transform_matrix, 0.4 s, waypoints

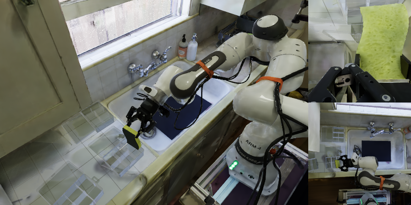R 381 312 167, -10 87 -48, -100 -9 3, 62. Camera -49 565 868, 51 -46 -73, -67 -74 0
matrix: 0.016 -0.995 -0.098 0.381 -0.481 -0.094 0.872 0.312 -0.877 0.033 -0.480 0.167; gripper: 0.062

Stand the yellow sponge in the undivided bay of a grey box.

matrix: 0.043 -0.996 -0.077 0.393 -0.477 -0.088 0.874 0.311 -0.878 -0.001 -0.479 0.151; gripper: 0.022
